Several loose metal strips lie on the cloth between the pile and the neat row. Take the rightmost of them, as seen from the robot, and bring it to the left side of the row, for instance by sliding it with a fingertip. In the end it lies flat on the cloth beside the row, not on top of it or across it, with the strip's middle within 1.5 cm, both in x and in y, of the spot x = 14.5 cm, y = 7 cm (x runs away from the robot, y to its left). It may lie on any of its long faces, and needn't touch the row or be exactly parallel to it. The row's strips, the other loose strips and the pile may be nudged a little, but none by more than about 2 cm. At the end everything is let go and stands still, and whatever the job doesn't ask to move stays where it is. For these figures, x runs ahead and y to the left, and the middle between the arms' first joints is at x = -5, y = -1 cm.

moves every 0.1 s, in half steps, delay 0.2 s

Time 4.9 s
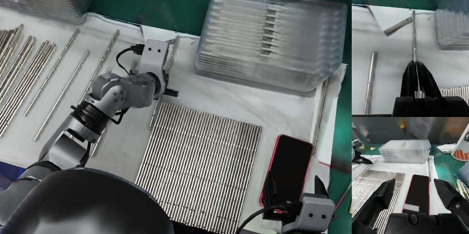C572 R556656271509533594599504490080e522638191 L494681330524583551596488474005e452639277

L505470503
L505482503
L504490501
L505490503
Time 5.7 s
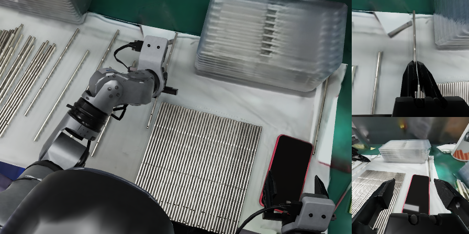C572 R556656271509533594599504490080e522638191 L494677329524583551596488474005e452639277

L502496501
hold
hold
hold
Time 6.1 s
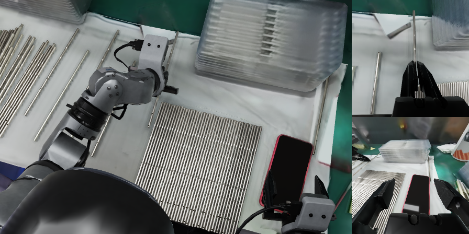C572 R556656271509533594599504490080e522638191 L495676330526582551596486474005e452639277

hold
L492502488
L487502477
L476500449499504498500
L469496430
L464492407501506498500
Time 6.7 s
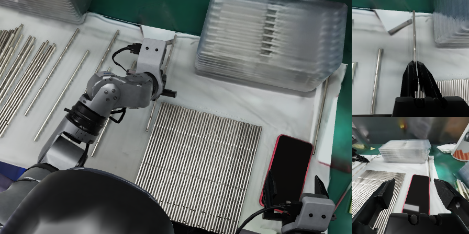C572 R556656271509533594599504490080e522638191 L492677326525583550596487474005e450642273

L464486394503506497500
L469486382503506497500
L474486380505506496500
L484496390503506497500e476512392
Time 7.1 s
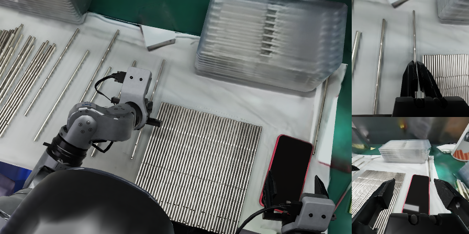C572 R556656271509533594599504490080e522638191 L484677307526583549595486473005e442647258

L488506399504506499500e477500396
L493512429
L495514449
L500514473
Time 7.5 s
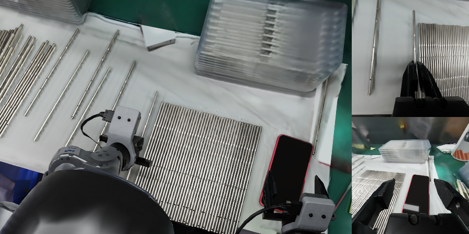C572 R556656271509533594599504490080e522638191 L482678291528583549595485471005e438649244

L499518484
L501516489
L498518488
L496514487496500501514
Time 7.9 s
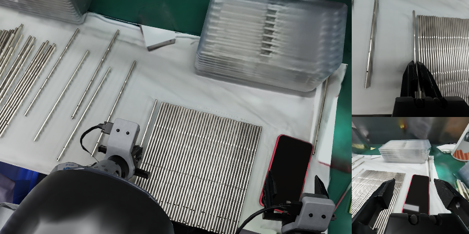C572 R556656271509533594599504490080e522638191 L481679288529581551594485470005e436648238

L496510487496500501506
L496500487
L496490487
L493472490498502499500
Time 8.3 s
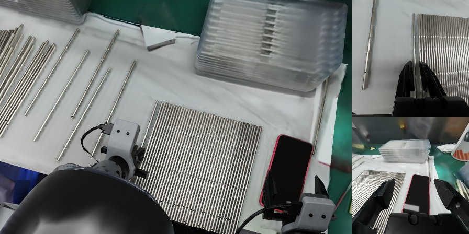C572 R556656271509533594599504490080e522638191 L481680288528581552595485471012e435648238

L491460492499502496500
L480454498502500491513
L471452500502498491513
L469462501502500491516
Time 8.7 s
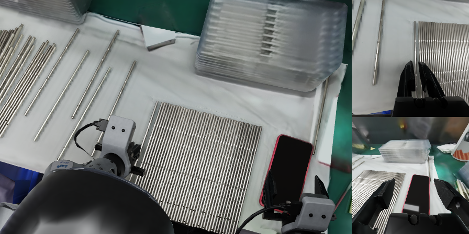C572 R556656271509533594599504490080e522638191 L480674289529580553595485471014e435647239

L475472499500500494510
L484488496499500496506
L493500492
L497506489
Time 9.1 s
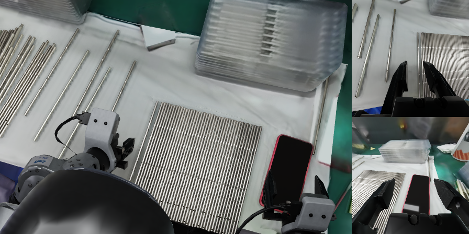C572 R556656271509533594599504490080e522638191 L475666291532576556594481472033e431646240

L497508489
L497508489e488494495
L497508489
L500506492
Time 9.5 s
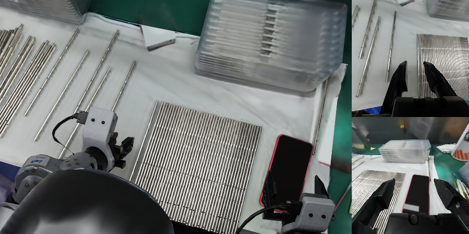C572 R556656271509533594599504490080e522638191 L474667290532576556594481472033e431646240

L501504496
hold
hold
hold
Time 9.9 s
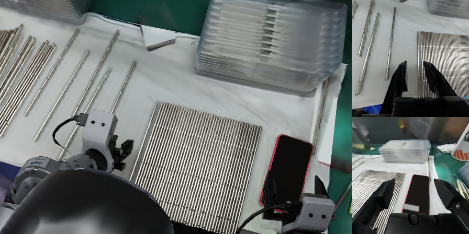C572 R556656271509533594599504490080e522638191 L475667290533577555594480472033e430645240

hold
hold
hold
hold
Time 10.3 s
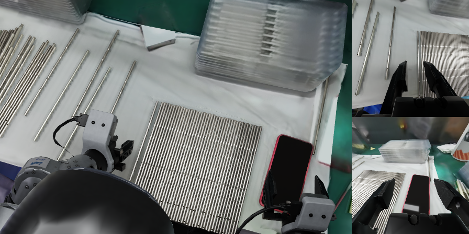C572 R556656271509533594599504490080e522638191 L475667289533577555594480472033e430645240

hold
hold
hold
hold
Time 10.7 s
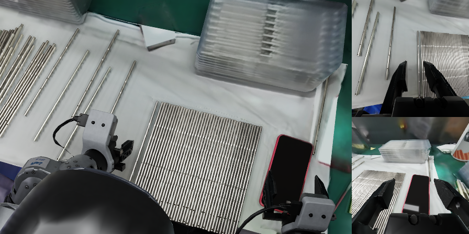C572 R556656271509533594599504490080e522638191 L475667289533577555594480472033e430645240

hold
hold
hold
hold
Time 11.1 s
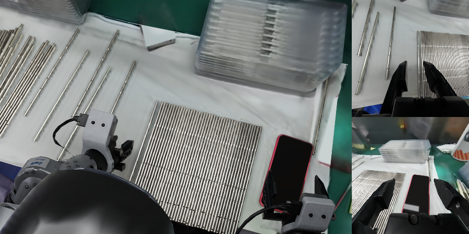C572 R556656271509533594599504490080e522638191 L475667289533577555594480472033e430645240

done
